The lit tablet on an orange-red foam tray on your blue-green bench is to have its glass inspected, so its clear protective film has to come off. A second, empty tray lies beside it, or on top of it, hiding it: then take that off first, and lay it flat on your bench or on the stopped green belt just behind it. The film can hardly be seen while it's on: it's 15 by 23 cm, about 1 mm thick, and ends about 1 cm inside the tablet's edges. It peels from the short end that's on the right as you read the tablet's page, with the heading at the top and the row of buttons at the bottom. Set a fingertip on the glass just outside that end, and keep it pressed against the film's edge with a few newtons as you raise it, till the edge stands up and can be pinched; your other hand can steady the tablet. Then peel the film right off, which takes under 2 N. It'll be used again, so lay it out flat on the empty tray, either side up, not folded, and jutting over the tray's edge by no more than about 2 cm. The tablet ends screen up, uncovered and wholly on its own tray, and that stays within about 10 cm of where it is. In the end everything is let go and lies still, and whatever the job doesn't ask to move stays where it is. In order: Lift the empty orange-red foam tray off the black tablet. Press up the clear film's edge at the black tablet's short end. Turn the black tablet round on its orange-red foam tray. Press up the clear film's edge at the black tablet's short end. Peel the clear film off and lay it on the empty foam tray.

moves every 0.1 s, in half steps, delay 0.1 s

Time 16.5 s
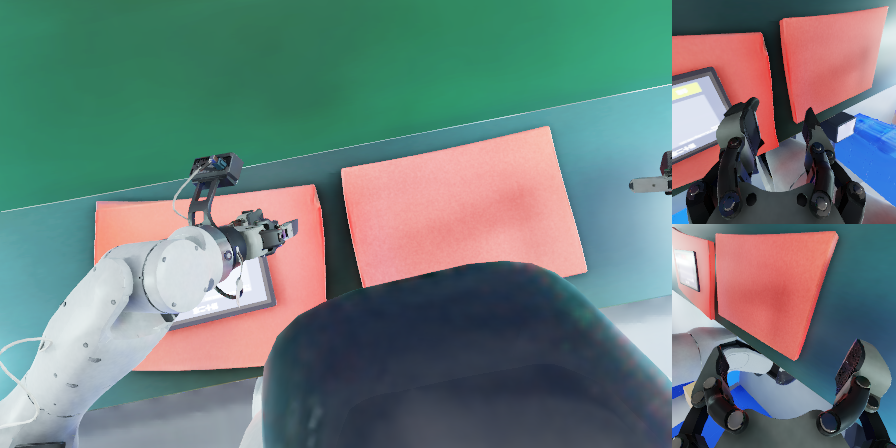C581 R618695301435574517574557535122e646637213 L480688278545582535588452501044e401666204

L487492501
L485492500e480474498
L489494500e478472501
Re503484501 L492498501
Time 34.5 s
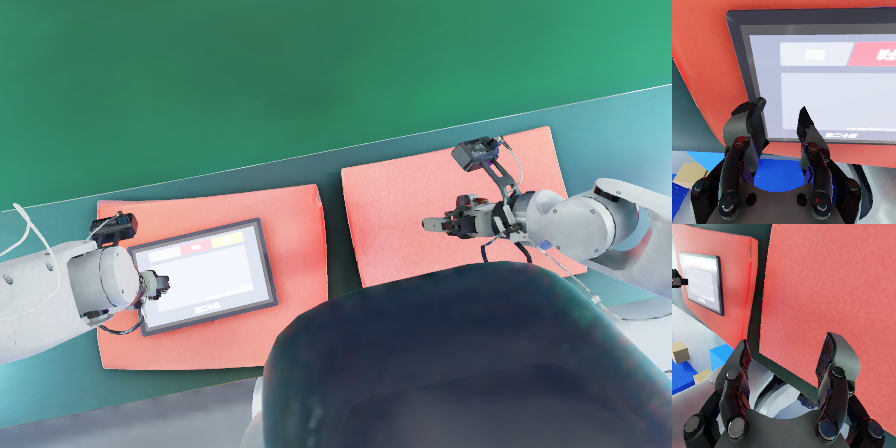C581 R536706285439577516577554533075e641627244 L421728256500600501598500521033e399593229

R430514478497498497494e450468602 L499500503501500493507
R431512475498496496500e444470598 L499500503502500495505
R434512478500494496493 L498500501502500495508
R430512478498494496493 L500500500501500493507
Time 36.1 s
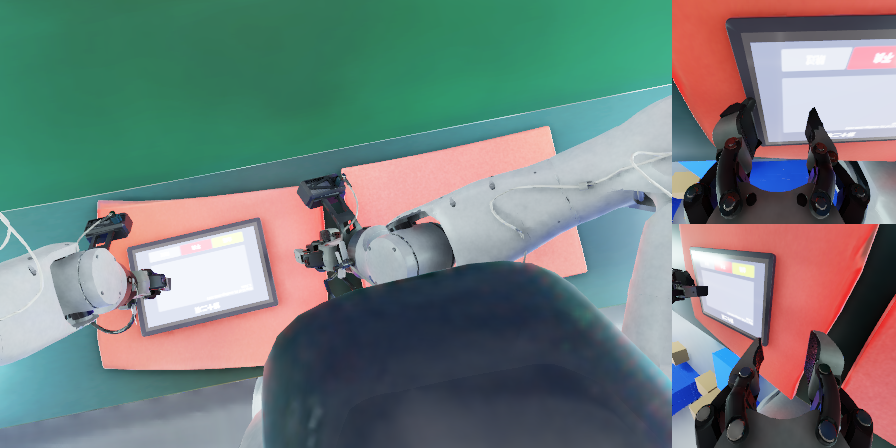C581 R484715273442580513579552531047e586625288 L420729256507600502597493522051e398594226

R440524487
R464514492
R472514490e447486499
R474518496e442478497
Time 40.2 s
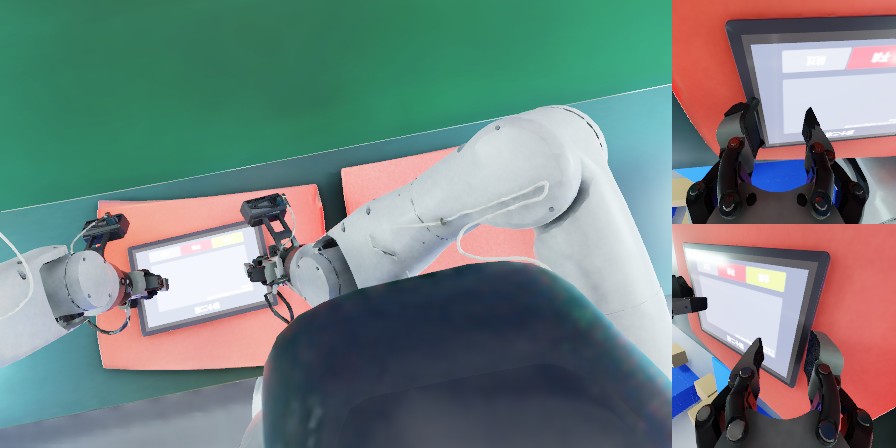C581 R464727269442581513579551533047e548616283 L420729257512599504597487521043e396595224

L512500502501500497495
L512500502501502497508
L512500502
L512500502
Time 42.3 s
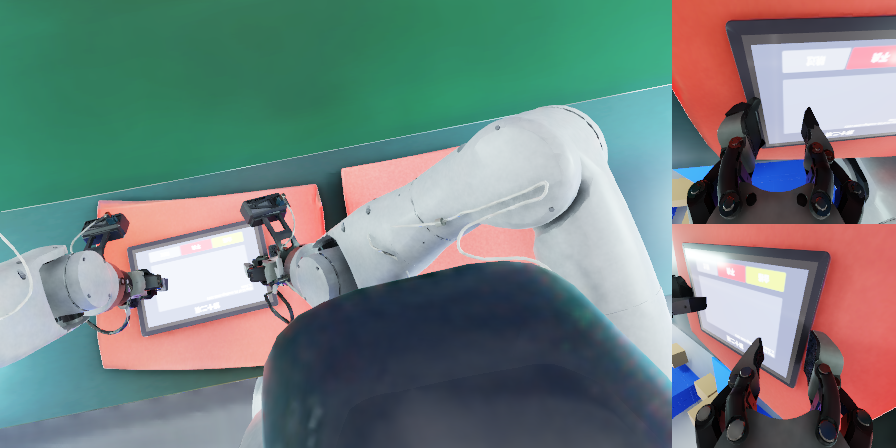C581 R464727269442581513579551533047e548616283 L420729257512599504597487521042e396595224

L509494501
L507494501
L504494500
L502492499
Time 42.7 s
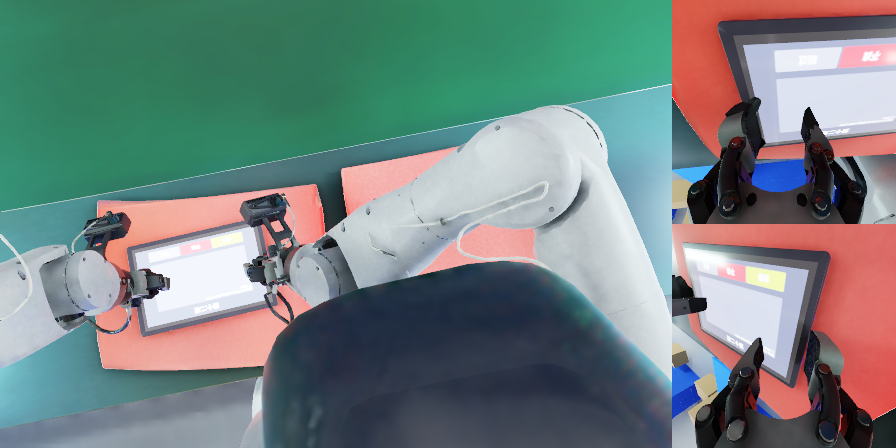C581 R464727269442580513579552533047e548616283 L421728257513599504597486521041e396595224

L502492499
L503490501
L504490498
L502494499
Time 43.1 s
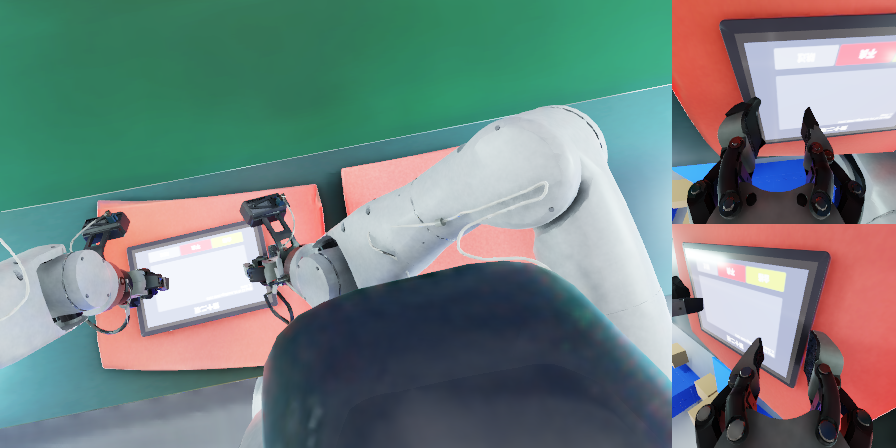C581 R464727269442580513579552533047e547616283 L421726257513599504597486521041e396594223

hold
hold
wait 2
L476502491498500501506
L456504484499500503500
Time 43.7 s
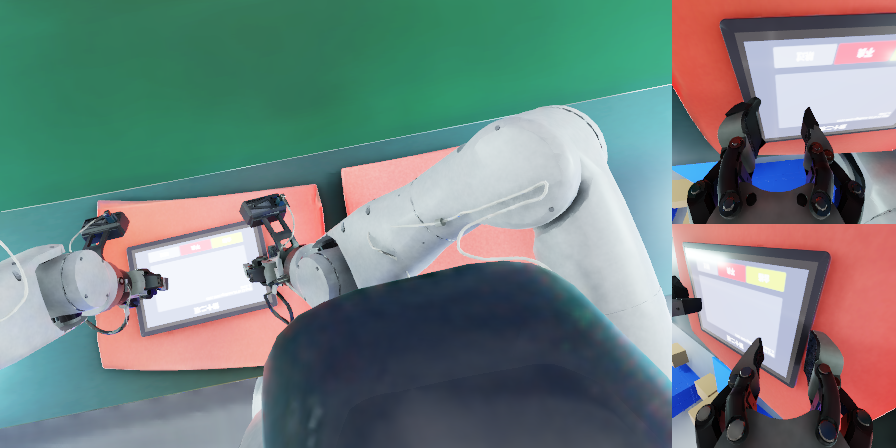C581 R464727269442580513579552533047e547616283 L420726256514599504597486520040e396593222

L455504487
L465502489500498504514
L467504490
L470504491499500503496
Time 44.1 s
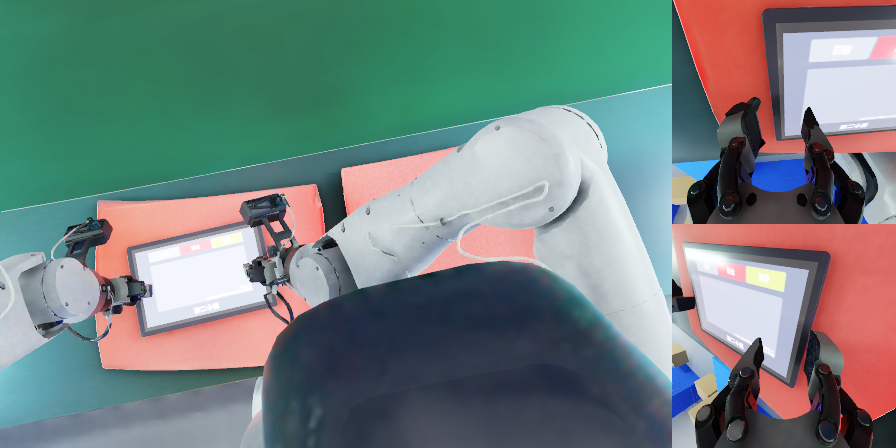C581 R464727269442580513579552533047e547616283 L412727253511599503597489521050e395593220

L475502493501500502491
L483502496501500502493
L486504497
L488506498
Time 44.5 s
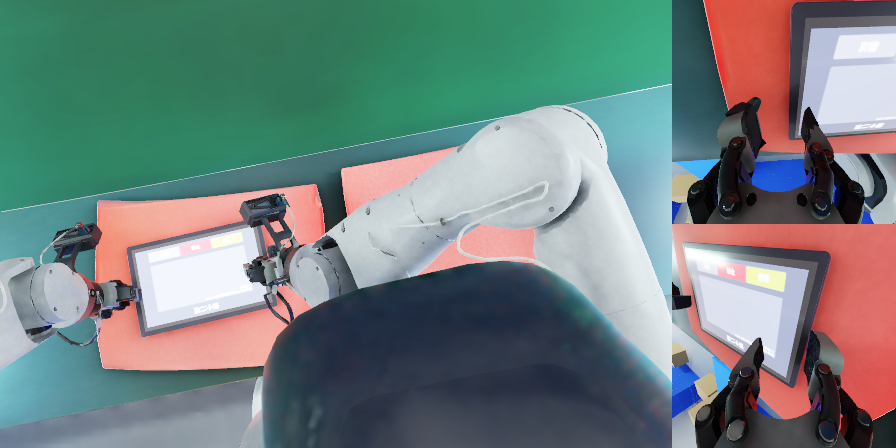C581 R464727269442580513579552533047e547616283 L408727252510599503597490521041e395593219

L487508495
L489508494
L488508497
L493504499
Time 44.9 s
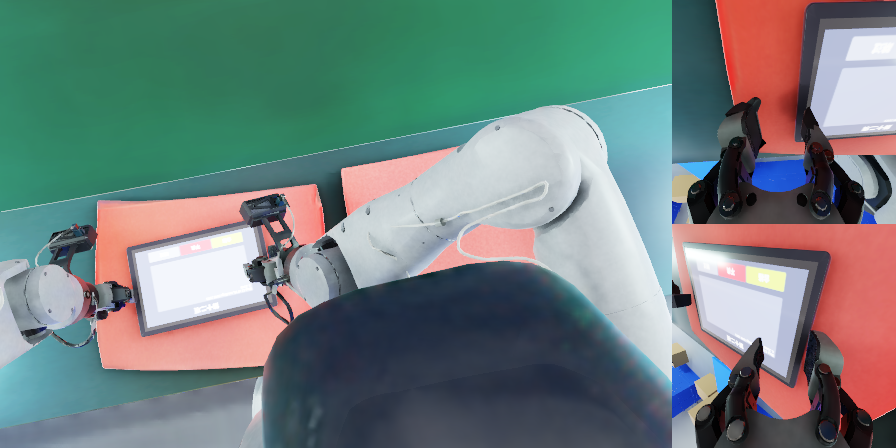C581 R464727269442580513579552533047e547616283 L406729252510599503597490521041e395593219

L496502500
hold
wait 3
L500504500
L499506498
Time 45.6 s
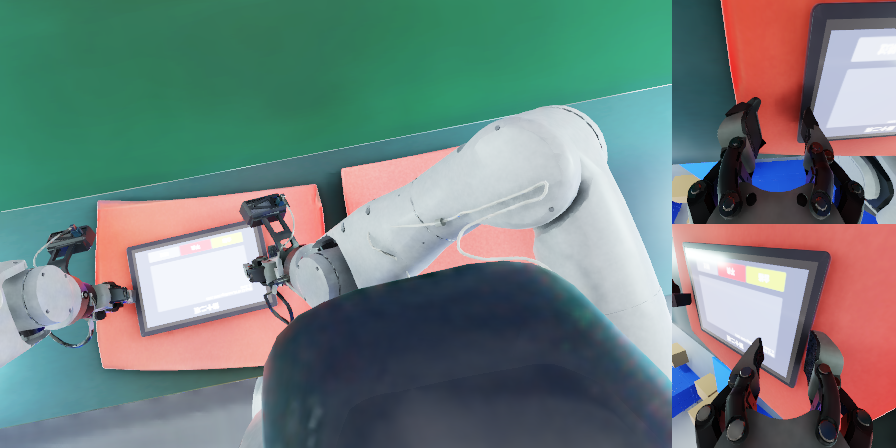C581 R464727269442580513579552533047e547616283 L405729251510599503597490521041e394594219

L500504500
L501502502
L503502503
L503502503
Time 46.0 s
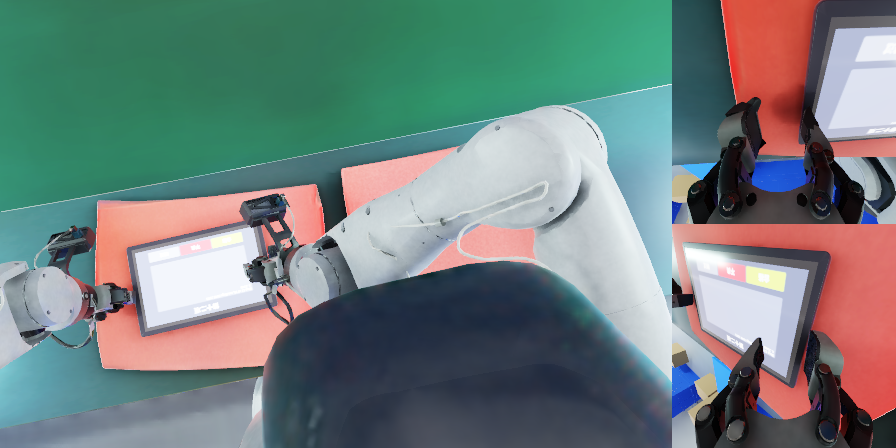C581 R464727269442580513579552533047e547616283 L406730251510599503597490521041e394594219

L505500502
L505500502
L505500502
L506500504
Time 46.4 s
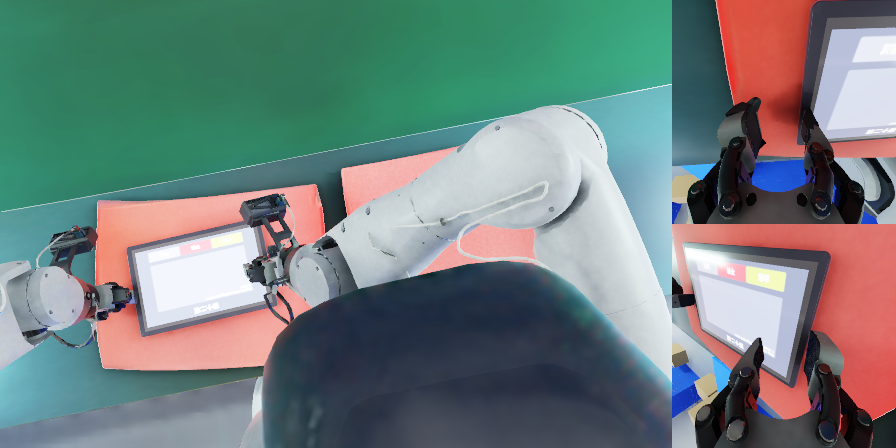C581 R464727269442580513579552533047e547616283 L406730251510599503597490521041e394595220

L508500503
L508500503
L504500500
hold
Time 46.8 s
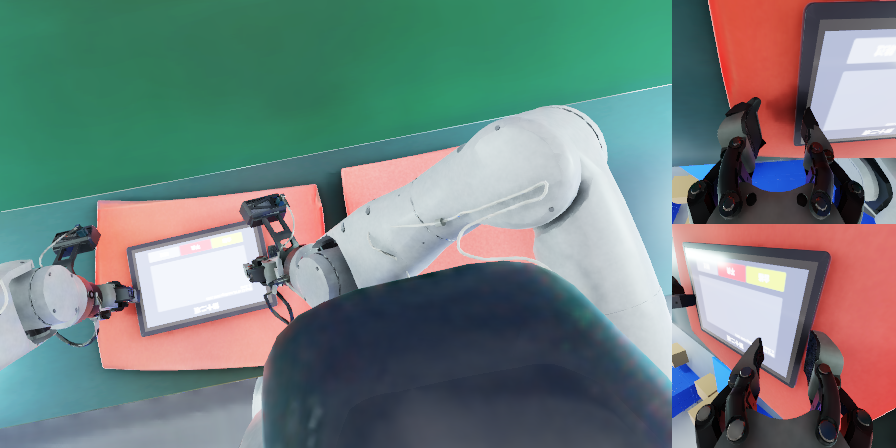C581 R464727269442580513579552533047e547616283 L407730252510599503597490521041e394595220

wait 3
L498498501
L494498501
L490498498
L486498497
L490500498
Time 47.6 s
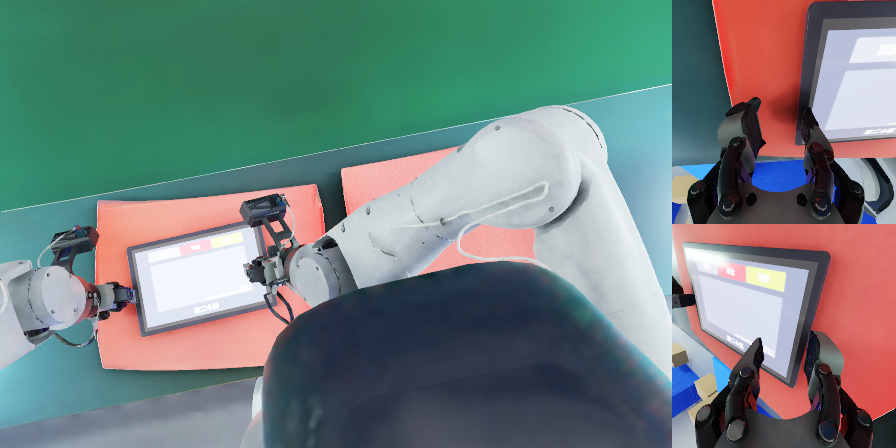C581 R464727269442580513579552533047e547616283 L406730251510599503597490521041e394595220

L496502500
L500504500
L500504500
hold
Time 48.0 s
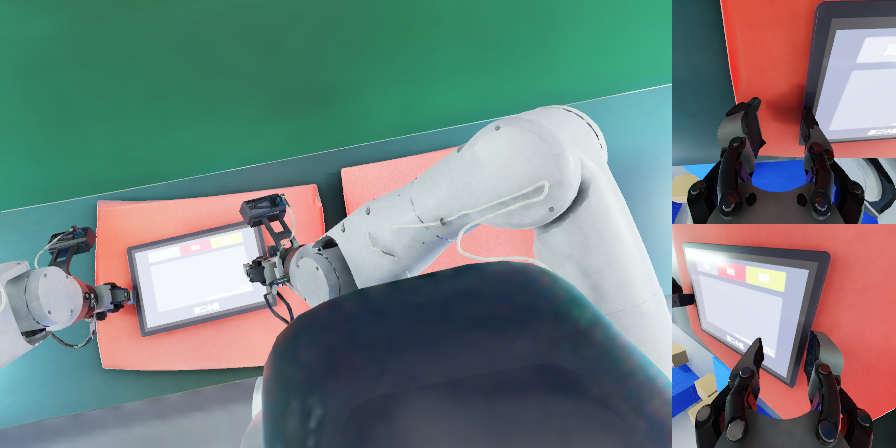C581 R464727269442580513579552533047e547616283 L405730251509600503597490521041e394595220

L500502500
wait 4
L503502501
L505502502
L507502501
L508500503
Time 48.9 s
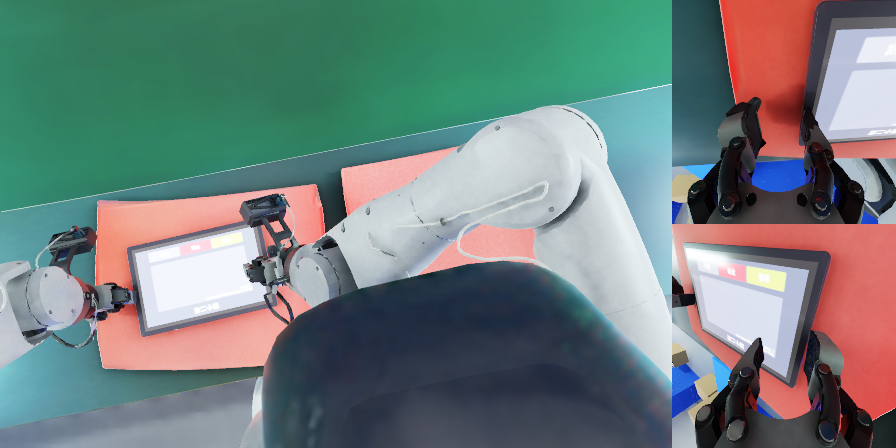C581 R464727269442580513579552533047e547616283 L405731251509600503597490521040e394595220

L511500504
L511500504
L512500503
L513500505
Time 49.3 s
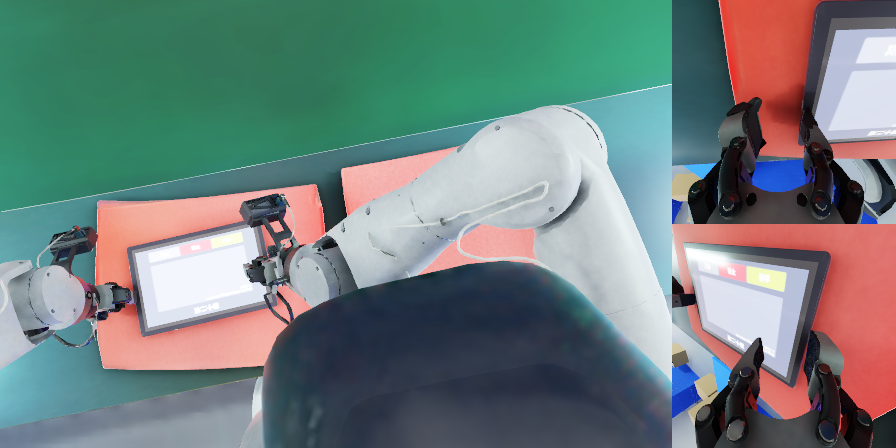C581 R464727269442580513579552533047e547616283 L406731251508600502597491521039e394595220

L513500505
L513500505
L513500505
L512500503
L512500503
L513500505
L513500505
L512500503
L512500503
L512500503
L512500503
L512500503
L512500503
L512500503
L512498503
L512498503
L512498503
L512498503
L512498503
L512498503
L512498503
L512498503
L512498503
L511498504
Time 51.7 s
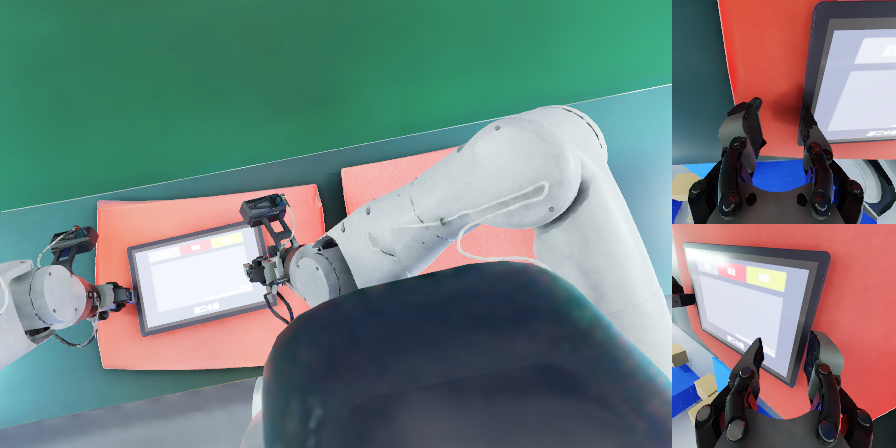C581 R464727269442580513579552533047e548616283 L406730251509600503597491521039e394595220

L511498504
L511500504
L511500504
L511498504
L511498504
L511498504
L511498504
L511498504
L511498504
L510498502
L510498502
L511496504
L511496504
L510496502
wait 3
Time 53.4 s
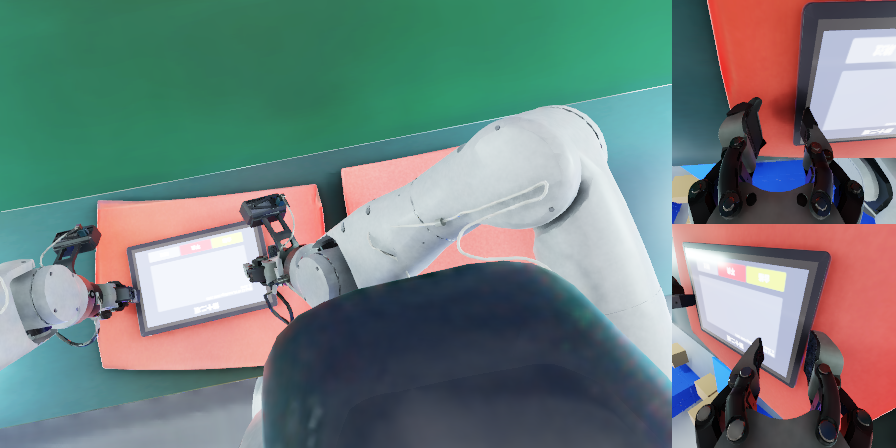C581 R464727269442580513579552533047e548615283 L407730252510599503597490521039e394594219

hold
R498488512497500497500 L511488491499498494500
R495476524491500495500 L520476481502498488500
R483474547489504496491 L529478470502496484495
R478482555489506496491 L533484464504496483495
R471494560489504496481 L542494456503496481485
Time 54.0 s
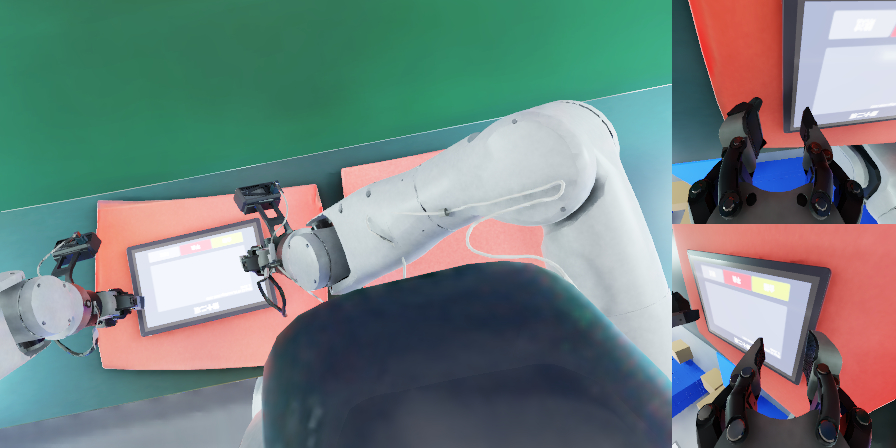C581 R462724274445583506581551528040e549614283 L413726247520598505595480523036e393592214

R466502567489504496485 L549500451503496481487
R463508570489504494478 L551502447502496480480
R463512566489504494485 L553504447502496480486
R466512567489504494479 L551504447501496482480
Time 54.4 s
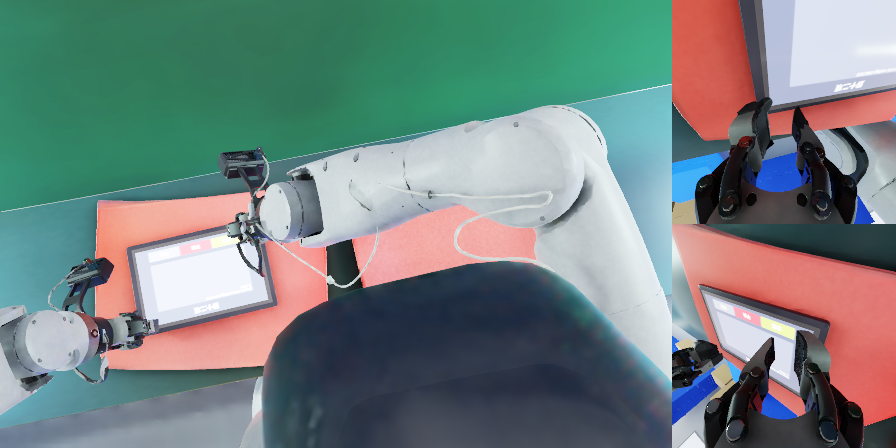C581 R454724287448586500583551522015e546617282 L423726237533594508591466524013e392593208

R467514564489504494486 L553504447501496482487
R479522542494504496495 L530516469502498488495
R494532516 L508528488
R505532496 L498528501
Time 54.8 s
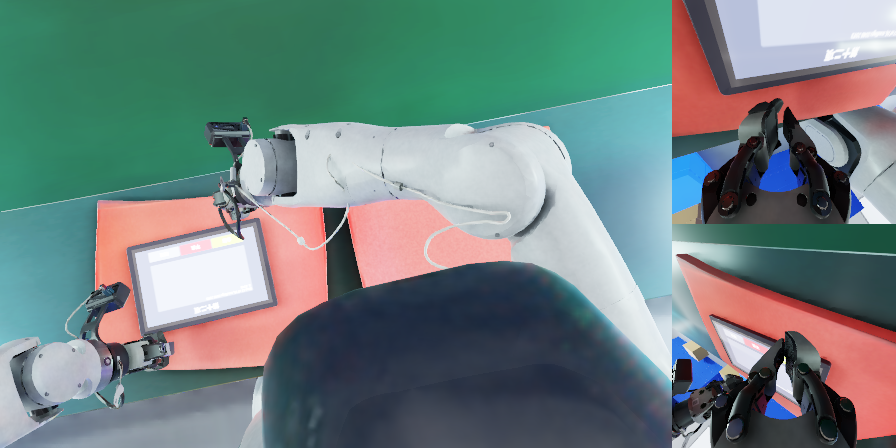C581 R450728295450587496585550518000e542623281 L429729231541591510587458525000e390596206

R503526497 L498522501
R503514488 L497512512
R508506477 L494504522
R519502474 L484502524500502500500
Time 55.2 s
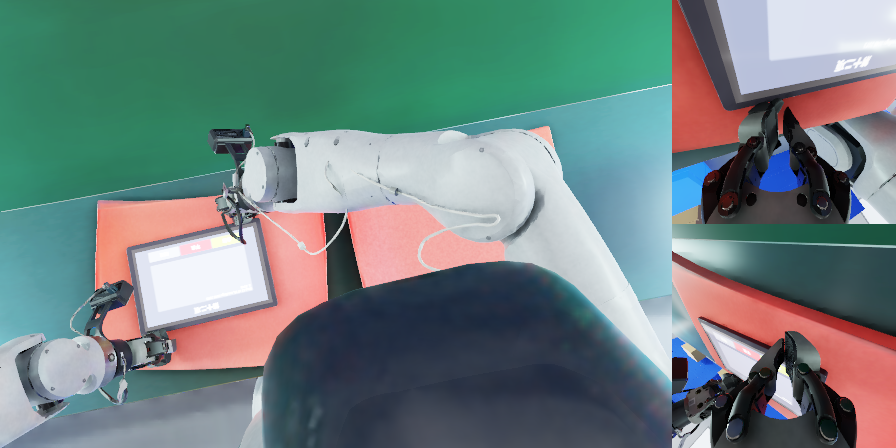C581 R450731294450587497585550518000e542625281 L429731231541591508587458525000e388600205

R528504475 L473500529503504501500
R535504476495500498500 L461500536
R535506476494502496500 L453502542504502505500
R500500500500500500500 L500500500500500500500
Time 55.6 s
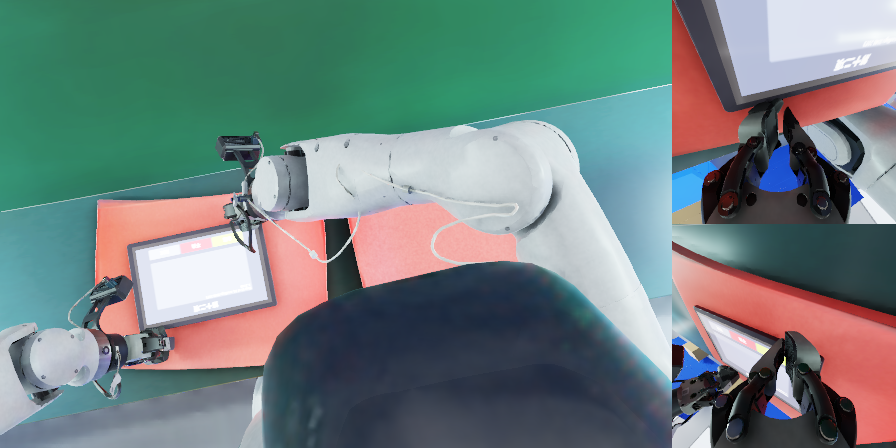C581 R455730290449586496585551517000e544623282 L428730233544590505587456523000e388600205

R500500500500500500500 L500500500
L505504496
R507502497 L505502496
L505500496
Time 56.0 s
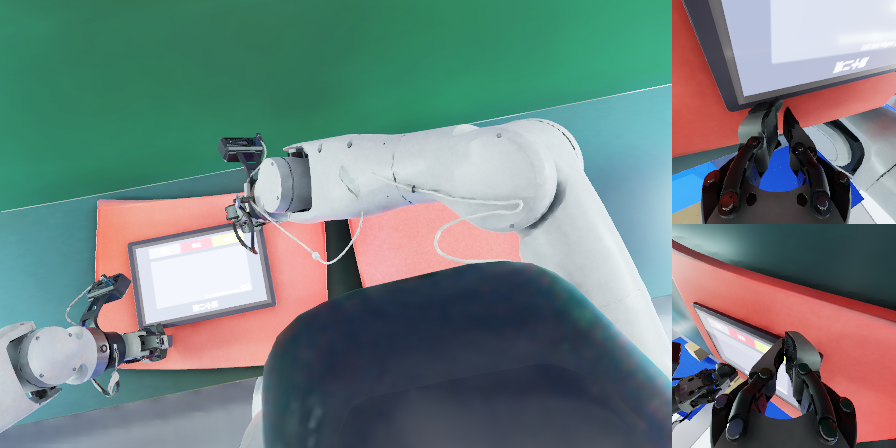C581 R454730290449586496585551517000e545622282 L429730233544590505587456523000e388600205

hold
hold
R498498510
R493496518
R487498530499500498500
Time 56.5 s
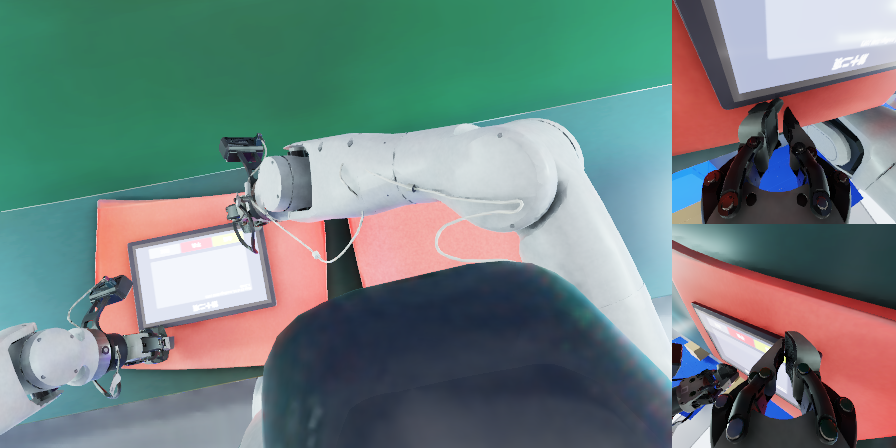C581 R454730292450586495585550516000e544623282 L428730233544590506587456523000e388600205

R484502533498498494500
R484508524
R486512513
R496514500 L502500499503498503500
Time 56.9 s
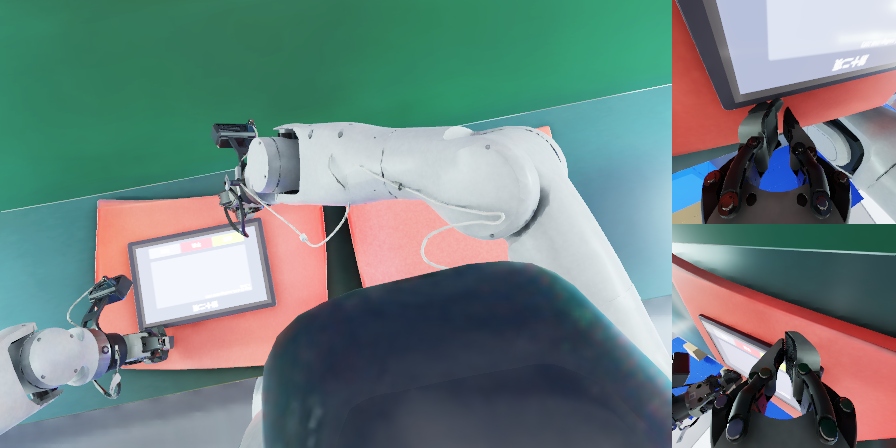C581 R451731295452587494586549516000e542625281 L428730233544590506587456523000e388600205

R499510498 L506500499505494507500
R501504497 L507498497
R501502493 L503498501
R503502488 L498500505
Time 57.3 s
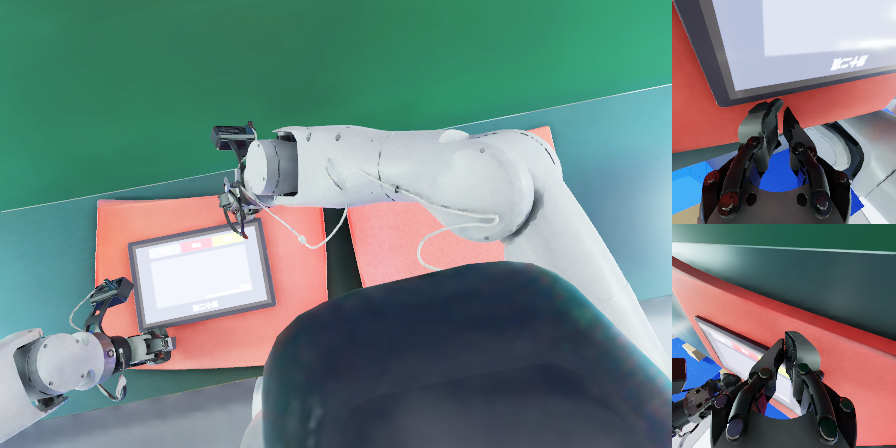C581 R451732295452587495586549517000e541626280 L429731233541591508587458525000e388600205

R503502481 L499500507
R509504481e497488499 L492500506
R513504479e500486500 L487500506500502500500
R520506481 L482500510
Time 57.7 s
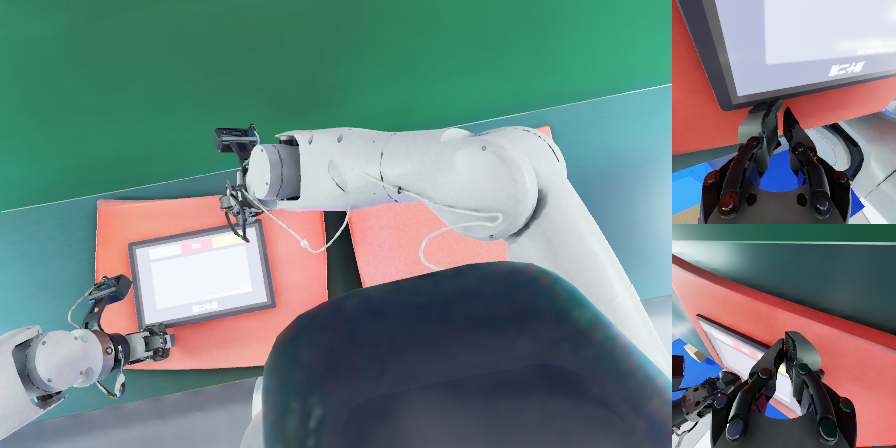C581 R452731294451587496585549516000e542624281 L428730234541591508587458524000e388600205

R524506479497498499500 L479500511500504500500
R529508477495500498500 L474500516
R533508475494500496500 L467502521501504502500
R535510470494500496500 L464502527501504502500
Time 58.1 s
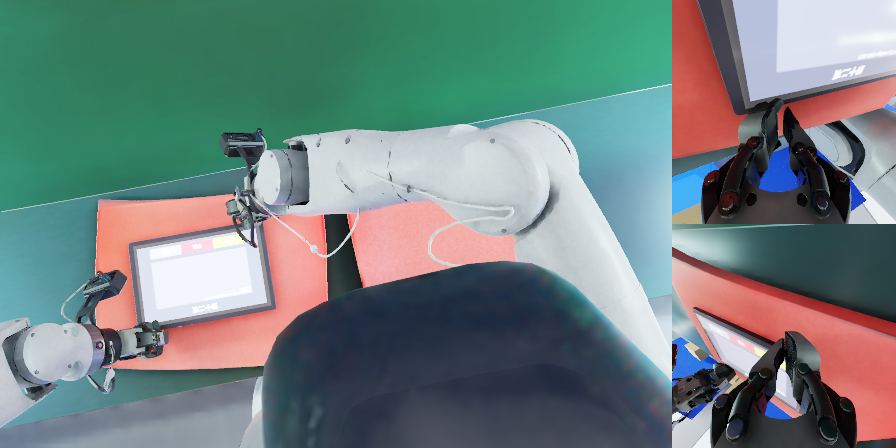C581 R456731292450586495585550515000e545622282 L425730235544590505587456522000e388600206

R534510468 L462504529502504504500
R531512467496498495500 L463504531502502506500
R528512468496498495500 L467504529505500507500
R524512470494498496500 L466504532506498508500
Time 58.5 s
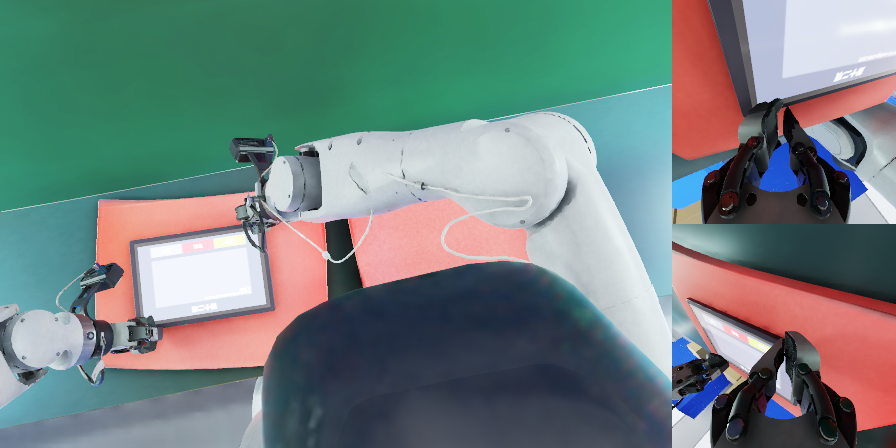C581 R459730289450586495585550514000e547620283 L423730237546589501587455519000e388601207

R524514470494498496500 L466504532506498508500
R520514472496498495500e495490498 L465504535506498508500
R520512472496498495500e494490496 L464504537508498508500
R522514471496498495500 L462504538508498508500
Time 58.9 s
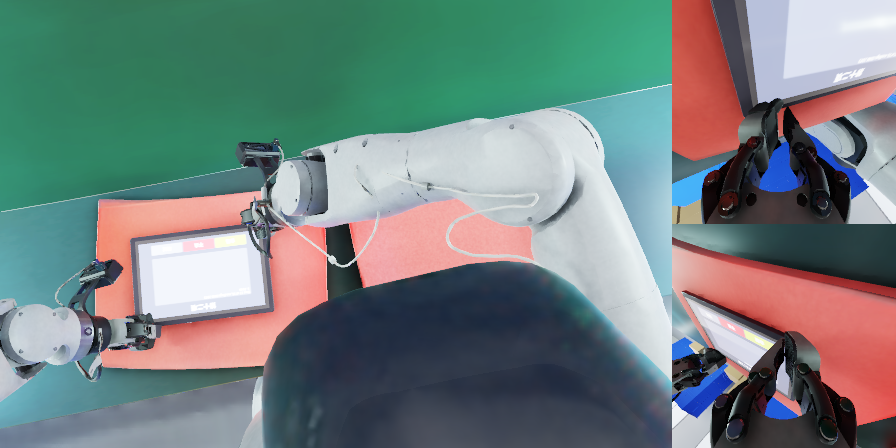C581 R461730287450586495585550513000e548618283 L422730238546589500587455518000e388602207

R519514472496498495500 L463504536508496508500
R516514476496496495500 L468504531507496510500
R500500500500500500500 L500500500500500500500
L500500500500500500500
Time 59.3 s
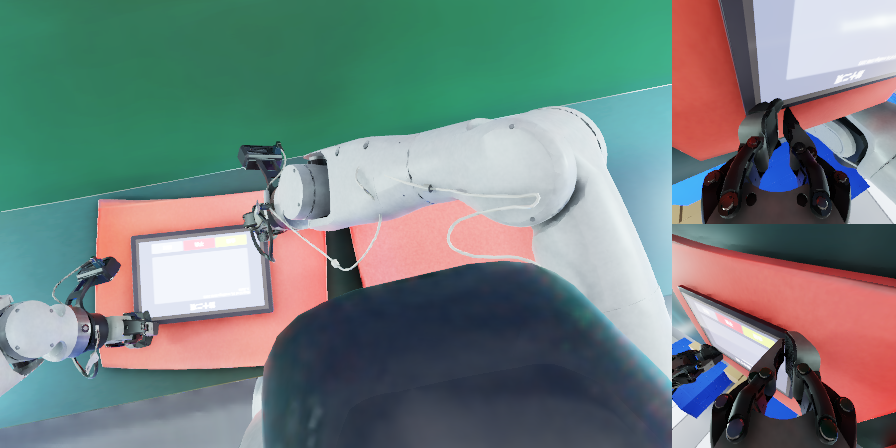C581 R462730286450586495585551513000e548618283 L421730239546589500588455518000e388602207

L502500495
hold
hold
hold
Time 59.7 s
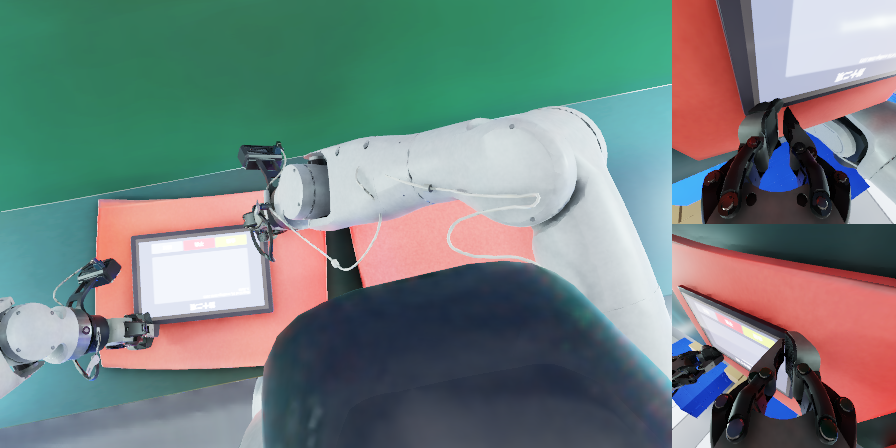C581 R462730286450586495585551513000e548617283 L422730238546589500588455518000e388602207

hold
R499492498500490500514 L501492502503486501514
R496484500498478501509 L503482503504474500509
R488484507498470501515 L508484499504468500513
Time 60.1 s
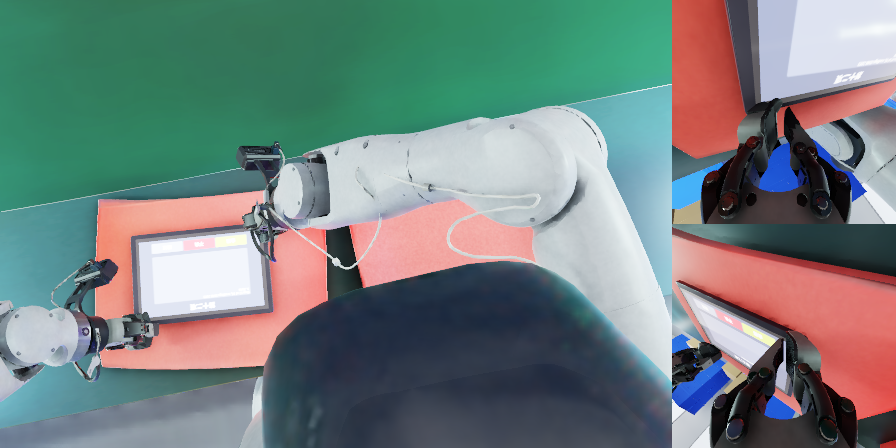C581 R462729285450586489584551519009e547617283 L422728238545589506586455525009e388600205

R482486519501468502508 L509490501504466500506
R476488521502468504515 L510494498504464500512
R477492518502466504511 L510494498504464500508
R477492518501466502516 L511494495504466500513
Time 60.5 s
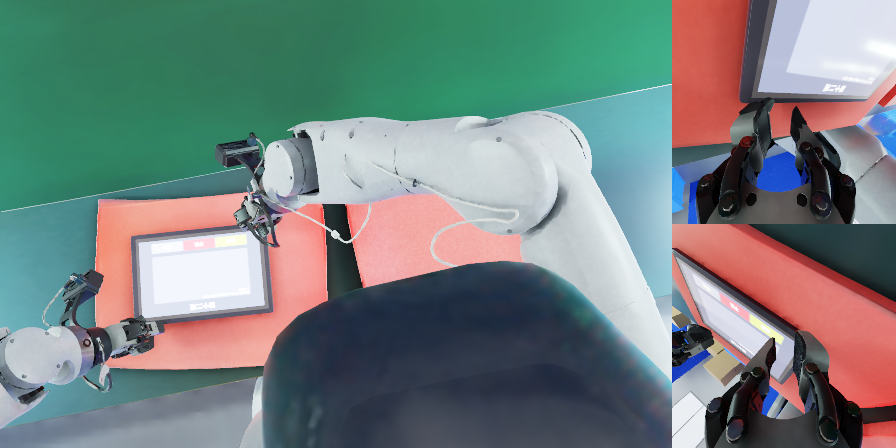C581 R458727287454585477576552538024e543620281 L424727239541589520577454545020e389597202

R476490519499466503511 L510494498504466500509
R475490517500466504516 L510494498503464501513
R475492517502468504511 L510494498503464501508
R483504512501482502507 L512494497504466498512
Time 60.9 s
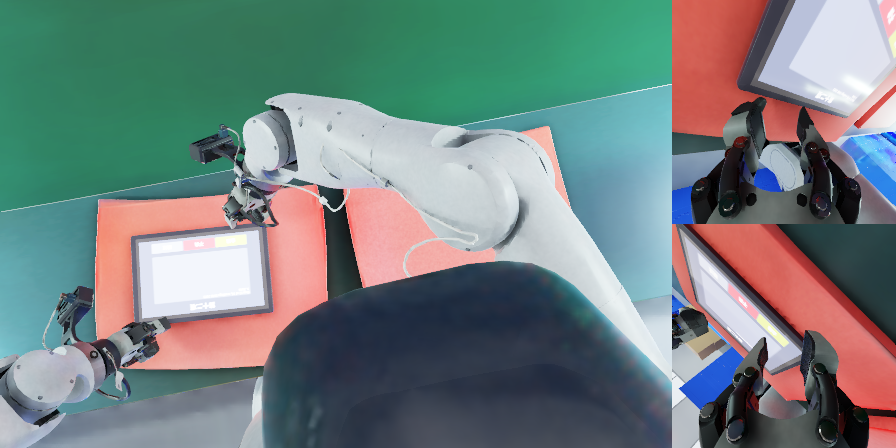C581 R455725289460584465564553555043e538627278 L425726239533589533564454561035e389595199

R490516507e493536494 L512496497504464498509
R499518503 L508504499504478498506
R496508502 L507510497
R497504503 L500512500
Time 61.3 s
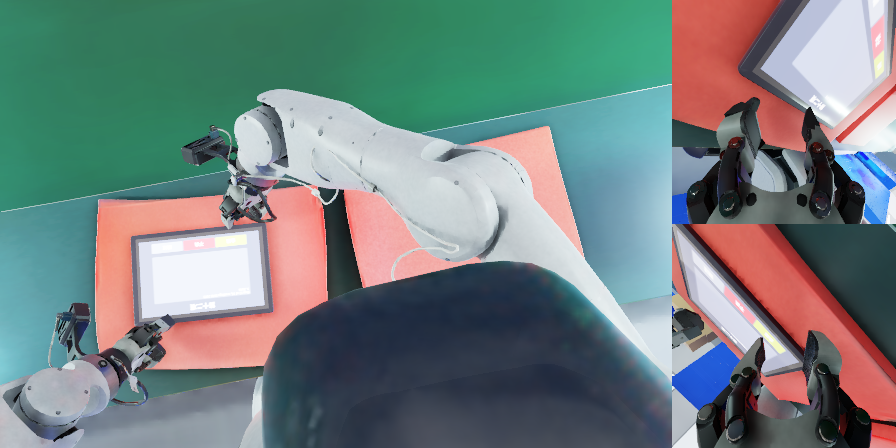C581 R454728289461585464563553557044e536632276 L427726239528588539554452569043e389596198

R497504503 L500512500
R497504503 L500514500
R499502503 L502510499
R499502503 L500508500
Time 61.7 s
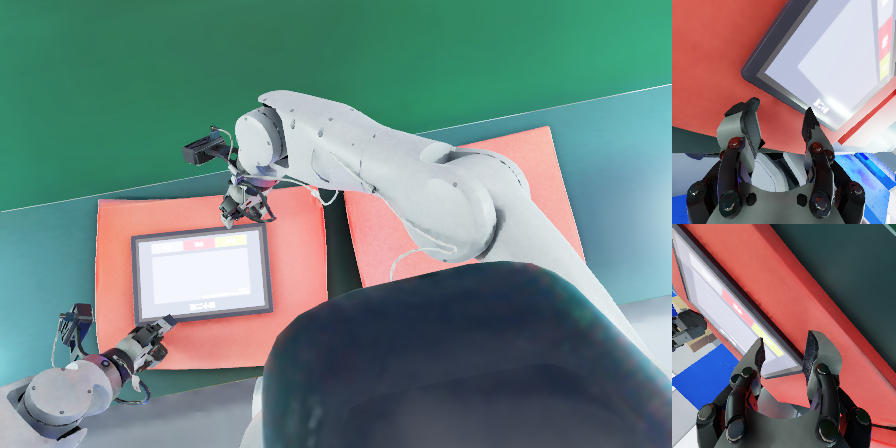C581 R453729289460584464563554556044e535633276 L427728239528588539554452569043e388599197

R500502504 L500508500
L500506500
L502504499
hold
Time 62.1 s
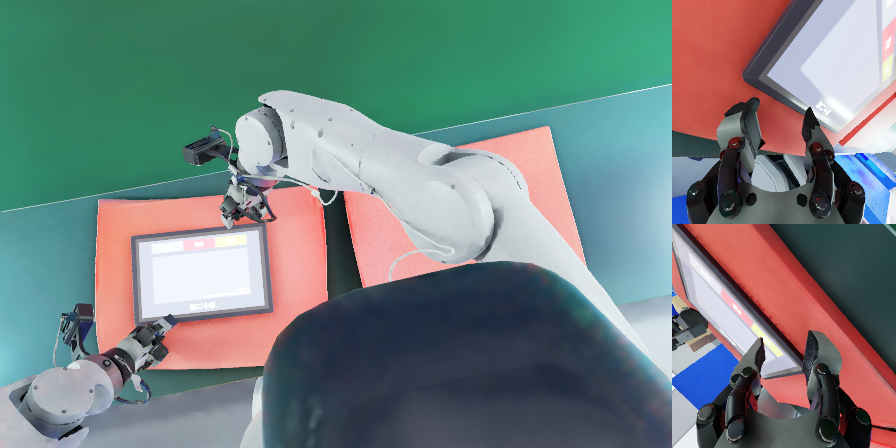C581 R453729289460584464563554556044e535633276 L426729239528588539554452569043e387600196

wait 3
R501496497 L500498504
R501494491 L499496509
R501494487 L499496513
R502496484 L499496518
